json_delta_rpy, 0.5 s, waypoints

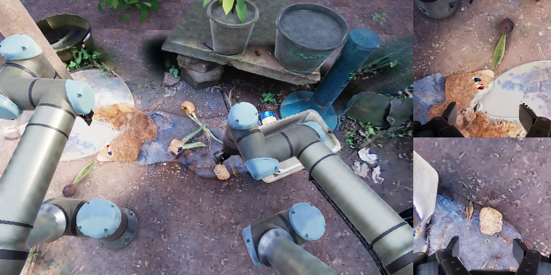R 232 -93 172, 8 2 -100, -51 86 -2, 73. L 309 441 289, 1 1 -100, 16 99 1, 82. Camera -149 1 986, 50 -1 -87, 1 -100 2

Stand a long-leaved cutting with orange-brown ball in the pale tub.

{"right": {"position": {"x": 7.8, "y": -40.0, "z": 189.7}, "rotation": {"roll": 4.2, "pitch": -11.1, "yaw": -8.0}}, "left": {"position": {"x": -83.9, "y": 60.4, "z": -158.2}, "rotation": {"roll": 5.5, "pitch": 31.4, "yaw": -9.6}}}
